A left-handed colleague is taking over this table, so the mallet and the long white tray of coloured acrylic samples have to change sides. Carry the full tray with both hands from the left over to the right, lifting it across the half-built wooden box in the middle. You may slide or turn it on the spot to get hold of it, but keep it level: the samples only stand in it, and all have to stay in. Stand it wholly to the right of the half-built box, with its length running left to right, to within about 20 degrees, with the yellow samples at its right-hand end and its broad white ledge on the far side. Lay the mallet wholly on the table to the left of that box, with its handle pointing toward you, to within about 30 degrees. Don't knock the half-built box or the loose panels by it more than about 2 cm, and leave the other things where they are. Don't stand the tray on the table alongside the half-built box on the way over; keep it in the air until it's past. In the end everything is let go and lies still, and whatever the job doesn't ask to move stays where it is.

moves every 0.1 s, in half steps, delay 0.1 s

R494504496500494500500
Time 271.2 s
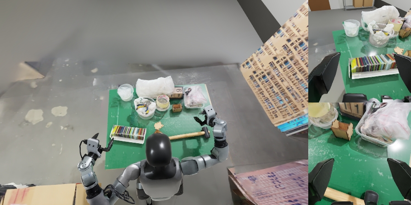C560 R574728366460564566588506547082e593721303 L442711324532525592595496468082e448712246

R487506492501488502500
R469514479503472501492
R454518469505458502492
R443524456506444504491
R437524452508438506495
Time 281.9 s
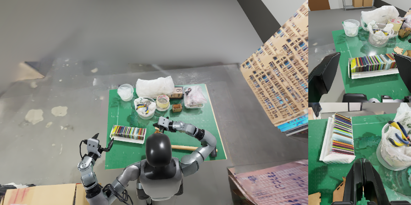C560 R501734349415548520518492598000e579721323 L442711324532525591595496468082e445716248

R438530553505498466500
R442528552512492460500 L501510497499500503488
R447526548517486456500 L504514499499502504488
R455520541519482456500 L514534497501508508481
R461514535520478455500 L518550496501512510487
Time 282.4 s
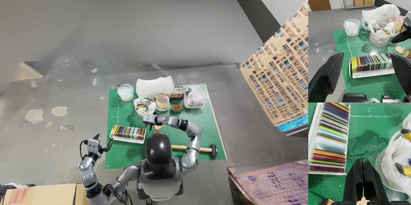C560 R485740356428568514505484599000e559714335 L442712323532525592595498468068e445719248

R467506526519476457500 L523572499501516516481
R472500522520474459500 L525588504498520520487
R476496517519472462500 L522590520498526524482
R479492513519470464500 L516586535498528524487
R482490510518470466500 L509576550496534527481
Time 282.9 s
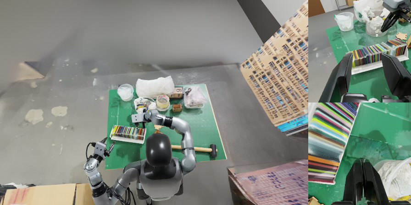C560 R477744357450586508476477594000e540704335 L445727325539527588590511457039e447730249

R486488509517470469500 L503568558495540527487
R489486510514476474500 L497556552494538525482
R491484511512480479500 L495548542493532523487
R496482512510488486500 L499534528495524516481
R498482513509492490500 L503520520498518511487
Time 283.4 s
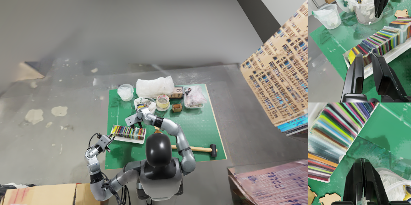C560 R474744356467594503451480585000e528702331 L444741335555540574571524434002e440732259

R502484512509496495500 L504508511500510506500
R501484510509498497500 L504500507501506504500
R501484510508500499500 L506496504
R501484510508502499500 L506494504
R502484512508502499500 L506492504
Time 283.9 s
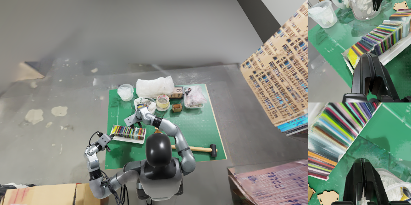C560 R474744356469595503448480583000e526702329 L444743336556542571568525431000e439732261

R501488510506502498500 L506492504
R500494506 L506496504
R499496504 L503498503
hold
hold
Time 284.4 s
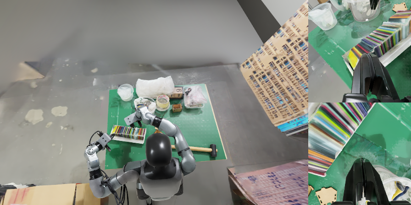C560 R474742358470595506449478583000e526701329 L445742337557541571567526431000e438732261

hold
hold
hold
R498506501503496501500 L500504500
R496512501503492501500 L500510500
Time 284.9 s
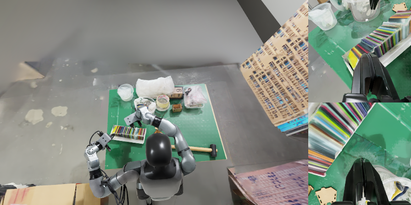C560 R474742358470595506448478583000e526701329 L445742337557541571567526431000e438732261

R492526503505482502500 L500522500
R493536509507476502500 L500532500
R489542506510468503500 L500538500
R489540506512466504500 L499540503
R490540501512468504500 L499540504
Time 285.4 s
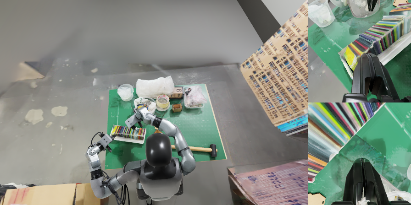C560 R472749358467594506436473572000e526705330 L445748337557542571567526431000e439735261

R492538496510470503500 L501540508
R495530487504478501500 L501532515
R499524477501486497500 L503524520
R508514474492506490500 L500514523501504502500
R517510477487522481500 L498508524504508505500
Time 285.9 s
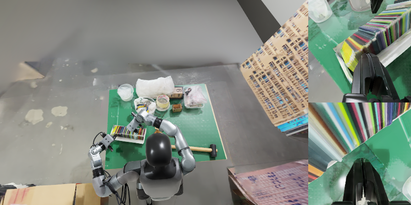C560 R472755356467594505425470559000e528708331 L445754340557542571567526430000e440737263

R522504473484530478500 L496504525504512507500
R520504466482530479500 L498504526502512506500
R522504465483532482500 L501504527500512506500
R519506457482530485500 L503504528500512506500
R514508449484524491500 L507504527501514508500
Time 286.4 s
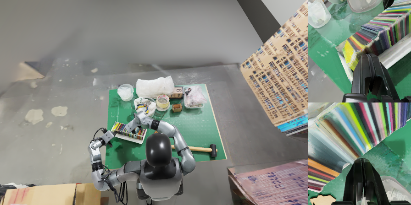C560 R476755353483598505439485578000e525706330 L445755347561543566559531425000e437737271

R510510444484522495500 L510504528501514508500
R504508439485518501500 L513504525501514508500
R500508439487516505500 L515504525501516508500
R496506440489512510500 L518504521501516508500
R494506441487510513500 L520504521501516508500
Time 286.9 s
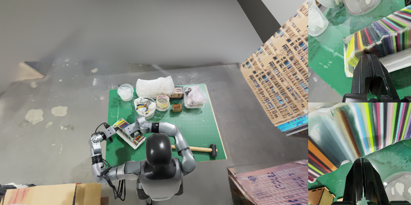C560 R478755345483598504453488587000e527705331 L447755354565547560548536420000e435736279

R492504441487506517500 L521504518499516509500
R490502440488504521500 L523504517499518511500
R487500443492502526500 L526504514502518512500
R482496447493502530500 L528504514502518512500
R479492450494500532500 L531504510502520512500
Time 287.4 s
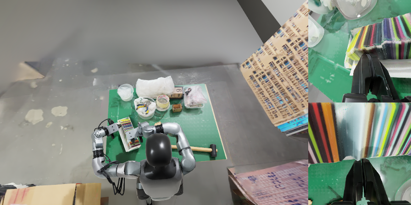C560 R477756336469595502461486591000e532710333 L451755358567552553536540416000e435735286

R475490452495498534500e520538508 L533502510502520512500
R471488453496496537500e518538504 L534502507503520514500
R469488454494496538500 L535502505503522514500
R465486455495496540500 L538500500505524513500
R461484461497496541500 L537500498507524514500
